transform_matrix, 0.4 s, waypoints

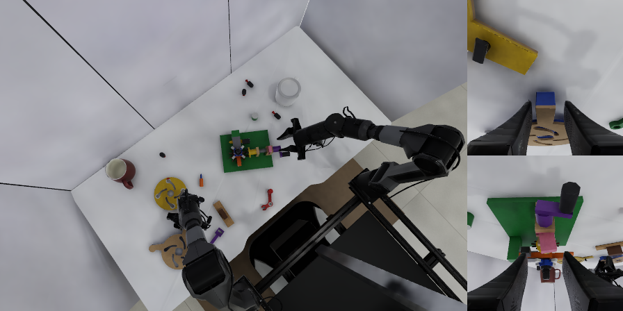R 302 -137 117, 34 55 -76, -84 54 0, 36. L 291 324 21, -21 38 -90, -82 -57 -5, 33. Camera 240 140 1022, 15 -12 -98, -63 -78 0
right matrix: -0.411 -0.845 0.343 0.302 -0.645 0.535 0.546 -0.137 -0.645 0.004 -0.764 0.117; gripper: 0.036
left matrix: 0.532 -0.821 -0.208 0.291 -0.729 -0.569 0.379 0.324 -0.429 -0.051 -0.902 0.021; gripper: 0.033

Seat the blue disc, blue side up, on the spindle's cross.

right matrix: -0.411 -0.845 0.343 0.302 -0.644 0.535 0.546 -0.136 -0.645 0.004 -0.764 0.118
left matrix: 0.535 -0.822 -0.196 0.293 -0.730 -0.567 0.381 0.324 -0.425 -0.061 -0.903 0.019; gripper: 0.032
